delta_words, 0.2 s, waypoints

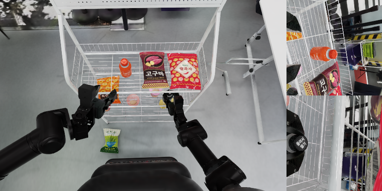R 167 1042 374, -13 50 86, 99 0 15, 37. L -160 749 289, 20 59 78, 97 0 -25, 65. Camera 915, 0 95 32, 100 0 0

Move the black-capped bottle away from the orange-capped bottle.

R right 33 down 14 away 1 cw 2 close 37 L tipaway 0 open 1
